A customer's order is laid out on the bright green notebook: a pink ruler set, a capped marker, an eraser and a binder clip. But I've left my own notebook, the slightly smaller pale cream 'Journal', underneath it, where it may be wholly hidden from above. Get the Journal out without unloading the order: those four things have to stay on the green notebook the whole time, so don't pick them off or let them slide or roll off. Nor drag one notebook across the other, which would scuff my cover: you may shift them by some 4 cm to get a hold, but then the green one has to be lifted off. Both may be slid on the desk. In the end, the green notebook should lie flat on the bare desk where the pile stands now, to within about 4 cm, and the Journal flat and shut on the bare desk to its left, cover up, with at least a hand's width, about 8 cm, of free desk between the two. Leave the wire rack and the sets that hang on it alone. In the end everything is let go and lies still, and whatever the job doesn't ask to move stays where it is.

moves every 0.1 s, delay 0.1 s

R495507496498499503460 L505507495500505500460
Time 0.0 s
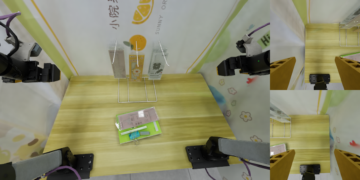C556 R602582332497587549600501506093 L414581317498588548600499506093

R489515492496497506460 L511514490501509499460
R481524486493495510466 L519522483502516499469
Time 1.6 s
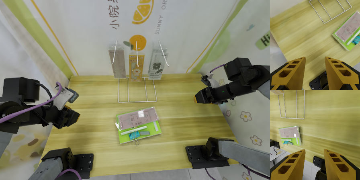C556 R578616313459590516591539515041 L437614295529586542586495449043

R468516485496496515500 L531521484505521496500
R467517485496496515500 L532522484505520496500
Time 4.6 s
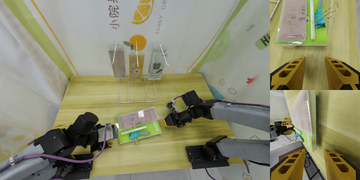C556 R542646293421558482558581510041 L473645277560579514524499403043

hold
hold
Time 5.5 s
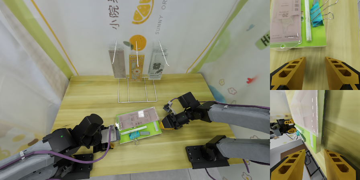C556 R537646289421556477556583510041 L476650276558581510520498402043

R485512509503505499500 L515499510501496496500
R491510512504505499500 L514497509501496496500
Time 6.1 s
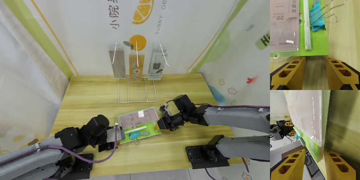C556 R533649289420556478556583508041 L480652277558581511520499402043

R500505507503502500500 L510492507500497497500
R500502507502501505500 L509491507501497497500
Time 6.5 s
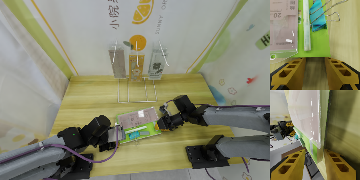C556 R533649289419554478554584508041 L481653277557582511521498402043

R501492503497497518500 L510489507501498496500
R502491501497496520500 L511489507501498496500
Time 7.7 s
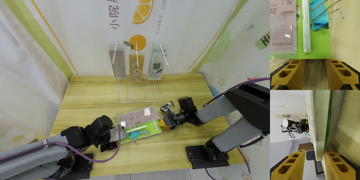C556 R534645291405516473517599499041 L481654278555583511524497403043

R500494498499498504500 L513486508503501494500
R500495498499498503500 L511488506503501495500
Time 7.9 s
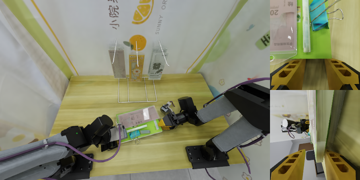C556 R534644291405515473516599499041 L482653278555582511524497403043

R500495498500498503500 L508492504502501496500
R500496498 L505495502502501497500
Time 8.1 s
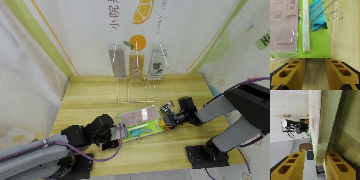C556 R534644291405514472515599498041 L484651279557581512524498403043

R500497499 L504497501
hold
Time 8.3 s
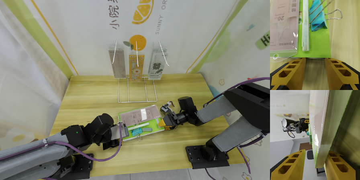C556 R534644291405513471514599498041 L485650280559580514524499403043

L499501498
L499501497
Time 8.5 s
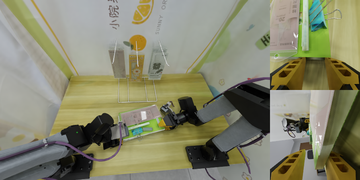C556 R534643291405512471514599498041 L485650280559579514524499403043

L499501497
L499501498
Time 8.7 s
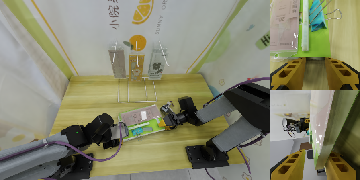C556 R534643291405512471513599498041 L485650280559579514524499403043

L498501498
L498502498
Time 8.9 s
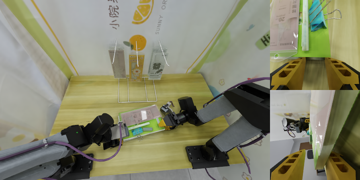C556 R534643291405512471513599498041 L485650280559579514524499403043

L498502498
L498502498
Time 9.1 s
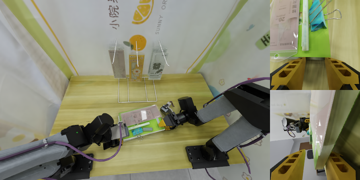C556 R534643290405512471513599499041 L485650280559579514524499403043

L498502498
R500500502497500501485 L498502498
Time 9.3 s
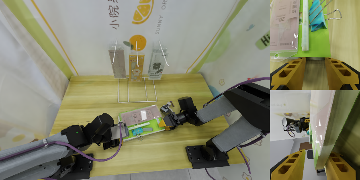C556 R534643290405512471513599498041 L485650280559579514524499403043

R500500503493499502485 L498501498
R500500503490498503491 L498502498
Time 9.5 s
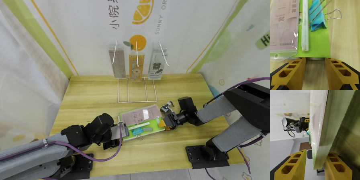C556 R534643290405512470513599498031 L485650280559579514524499403043

R500499503488498503500 L498502498
R501498502490498502500 L498502498
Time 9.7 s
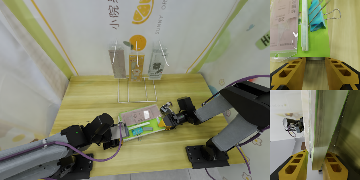C556 R534644291405509469512599494027 L485650280560579514523499403043

R501498501493499501500 L498503498
R501499500495499500500 L498503499
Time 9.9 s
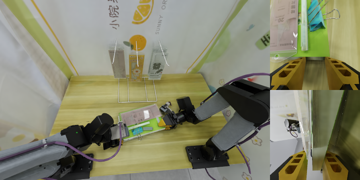C556 R534643291406507468511599490027 L485650280560579514523499403043

R501501498497500500500 L497503499
R501501498497500500500 L497503499
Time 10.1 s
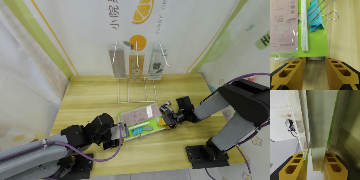C556 R534643291406506467510599489027 L485650280560579514523499403043

R501501498497500500500 L498503499
R501501498497500500500 L498503499
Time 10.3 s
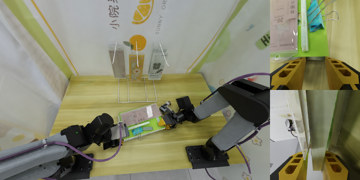C556 R534643291406506467510599489027 L485650280560579513523499403043

R501501498 L498503499
R501501498 L498503499
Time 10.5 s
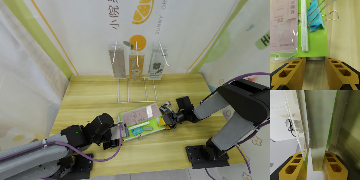C556 R534643291406506467510599488027 L485650280560579513523499403043

R501501498 L498503499
R501501498 L498503499
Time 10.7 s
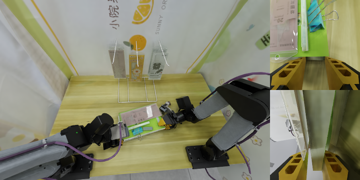C556 R534643292406505467510599488027 L485650280560579513523499403043

R501501498 L498503499
L498503499
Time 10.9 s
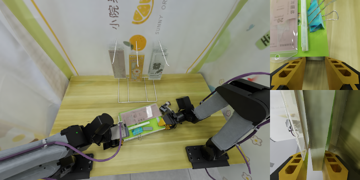C556 R534643291406505467510599488027 L485650280560579513523499403043

L498503499
L498503500
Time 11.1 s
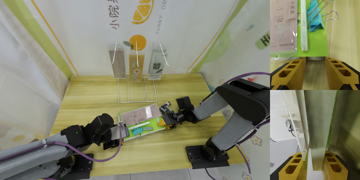C556 R534643291406505467510599488027 L485650280560579513523499403043

L498502500
L497502500
L498502500
R500500500499500500474 L498502500
R500500500499500500474 L498502500
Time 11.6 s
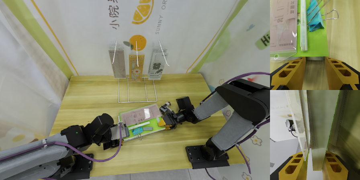C556 R534643291406505467510599487022 L486650280560579513523499403043

R500500500500500499484 L498502500
R500502500499501498485 L498502500
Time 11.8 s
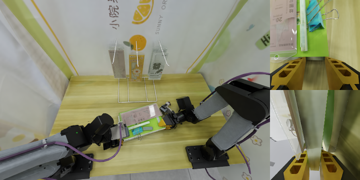C556 R534643291406504467509599488017 L485650280560579513523499403043

R500502500499501498485 L498502500
L498502500
L498502499
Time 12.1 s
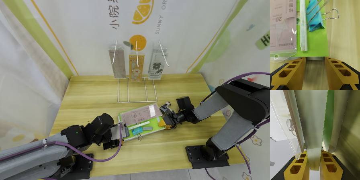C556 R534643291406504467509599488017 L485650280560579513523499403043

R500498500501501498490 L498502499
R500495500503501499490 L498501499
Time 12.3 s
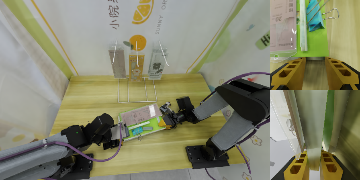C556 R534643291406504467509599488017 L485650280560579513523499403043

R500489501506501499490 L491499498
R500484501509501499490 L485497496
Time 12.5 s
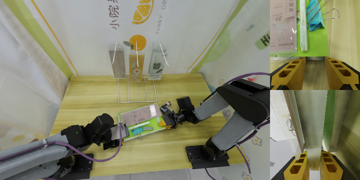C556 R534642291406505467509599488017 L485650280560579513523499403043

R499481502511501500490 L480489497
R499480502513500502490 L479481497
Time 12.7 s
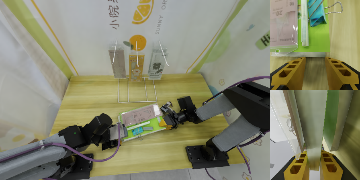C556 R535641290406507468512599487017 L483650280559580514525499403043

R498482503513499503490 L483481496
R498484503512499505490 L490482496498504500500
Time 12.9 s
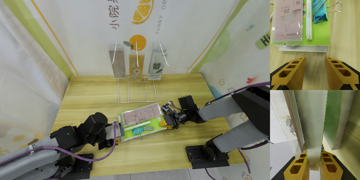C556 R535639290405510469514598488017 L479648280559579516526500404043

R497484504512498506490 L497481498499504499500
R497485505512498507490 L501480500500504498500
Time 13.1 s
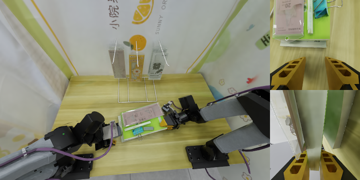C556 R535639290405511470515598489017 L476647279557581514526498404043

R497484505512498507490 L502478501501504497500
R497484505512498507490 L503478502502504497500
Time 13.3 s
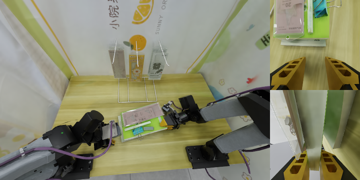C556 R535639290405512470516598489017 L476646279557581513526497403043

R497483505512498507490 L503477503502503497500
R497483505512497507490 L504480503502503496500
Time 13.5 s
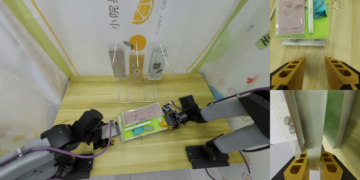C556 R535639290405512470516598489017 L475645279556582513525497403043

R497484505512497508490 L504482502502503496500
R496484506512497508490 L505485502502503496500
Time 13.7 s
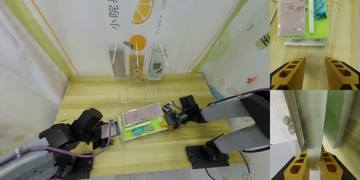C556 R535638290405512470516598489017 L475644280556582512525497403043

R496484507512497508490 L506484502503503496500
R496484507512498508490 L507484503503503496500
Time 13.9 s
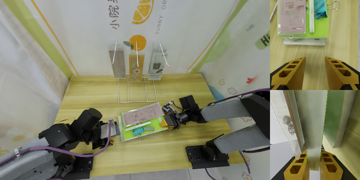C556 R535639289405513470516598490017 L475644279556582512525497403043

R496484507511498508490 L507484503503502496500
R496485507511498507490 L506486503503502496500
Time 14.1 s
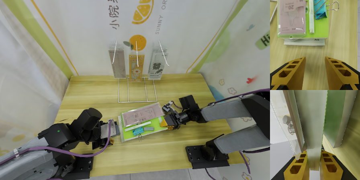C556 R535638290405513470516598491017 L475642280557581512524497403043

R496488506509498506490 L503492501501501498500
R497491504506498506490 L501498500
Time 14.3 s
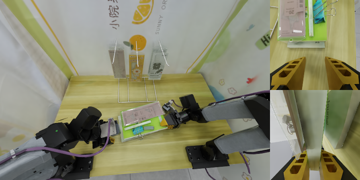C556 R535637291405512470514599495017 L476640280559580513523499403043

R499494501504498504490
R500496499501498503490
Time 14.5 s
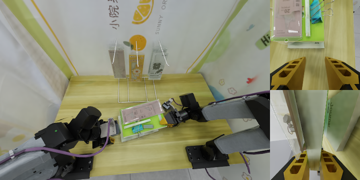C556 R534636292405512471513599499017 L476640280560579513523498403043

R500497497500498503490
R500497496498499502490
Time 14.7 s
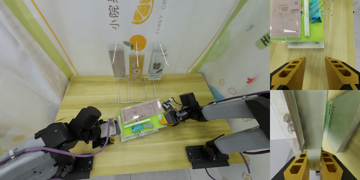C556 R534635292405511471511599502017 L476640280560579513523498403043

R501498496497499501490
R502499495496499501490
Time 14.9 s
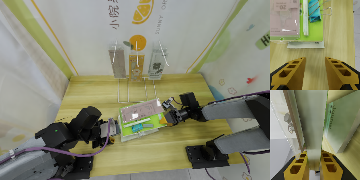C556 R534635293405511471511599503017 L476640280559580512523498403043

R502500494496499501490
R502499494496499501490
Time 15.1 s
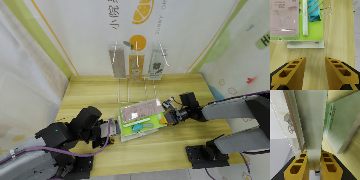C556 R534635293405511471511599503017 L476640280559580512523498403043

R502499494496499501490
R501499495497499501490
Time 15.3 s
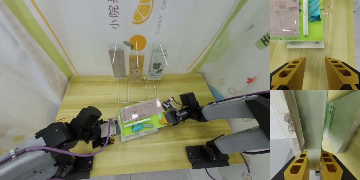C556 R534635292405511471511599502017 L476640280559580512523498403043

R501498496
R500497498
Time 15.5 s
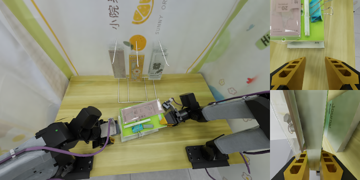C556 R534635292405511471512599500017 L476640280559580512523498403043

R500497499
R500497499
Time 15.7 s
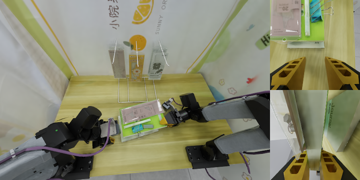C556 R534635292405511471512599500017 L476640280559580512523498403043

R500497498
R500497498
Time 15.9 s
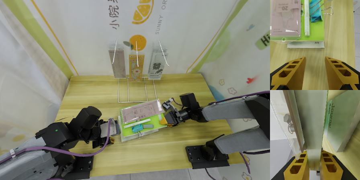C556 R534635292405511471512599500017 L476640280559580512523498403043

R500497498
R500497499
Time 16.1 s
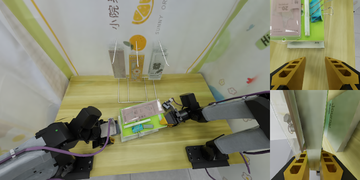C556 R534635292405511471511599500017 L476640280559580512523498403043

R500497499
R499497496499498502490 L496486504500500501500
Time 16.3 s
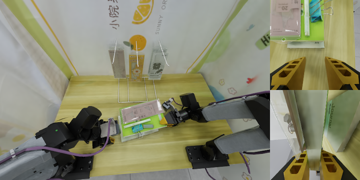C556 R534635292405511471511599500017 L476640280559580512523498403043

R498497494499497502490 L492473508500500503500
R496497488499494502490 L494465512499501505500
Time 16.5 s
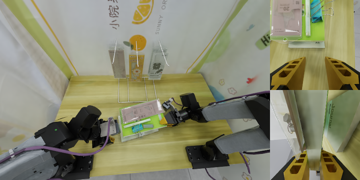C556 R534635292405511471511599500017 L476637282559580514524499403043

R493496483499491501490 L496468509497503507500
R491496476499488501490 L499480505495503508500
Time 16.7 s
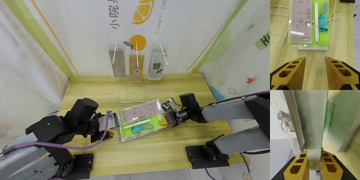C556 R534635290406511469511599501017 L476629286559579517525502403043

R490495471499486501490 L501488504494503508500
R488494467500484502490 L503495503495502508500
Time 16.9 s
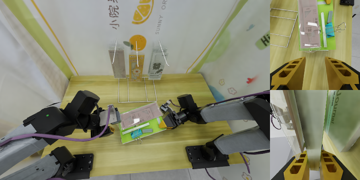C556 R532636286408511463512599500017 L477625288556581515524500403043

R488492464500482503490 L506494505497502507500
R489492462501481503490 L508496507498501506500
